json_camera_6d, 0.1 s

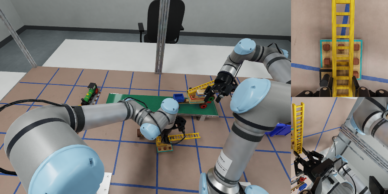R 337 21 772, -57 78 -26, 40 -1 -92, 72. L 98 239 870, -3 67 74, 11 74 -67, 31. Camera 897, 1 -67 -74
{"right": {"position": [0.337, 0.021, 0.772], "rotation": [0.720, 0.622, 0.307, 0.400, -0.011, -0.916], "gripper": 0.072}, "left": {"position": [0.098, 0.239, 0.870], "rotation": [0.994, -0.060, 0.091, 0.105, 0.738, -0.666], "gripper": 0.031}}

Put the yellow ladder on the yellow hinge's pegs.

{"right": {"position": [0.337, 0.021, 0.772], "rotation": [0.720, 0.623, 0.306, 0.400, -0.012, -0.917], "gripper": 0.072}, "left": {"position": [0.098, 0.242, 0.874], "rotation": [0.994, -0.059, 0.092, 0.106, 0.737, -0.668], "gripper": 0.000}}
